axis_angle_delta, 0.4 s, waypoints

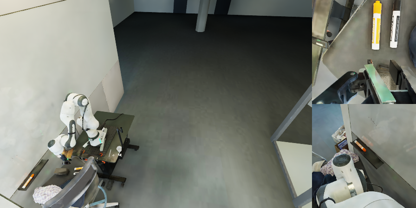R 362 -52 126, -8 6 -100, 94 32 -5, 32. Camera 980 988 1608, -74 -17 -65, -22 97 0

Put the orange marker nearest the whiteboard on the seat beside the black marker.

position: 0.0 0.2 0.1; rotation: 0.10 0.22 -0.97 0.1; gripper: 3.2
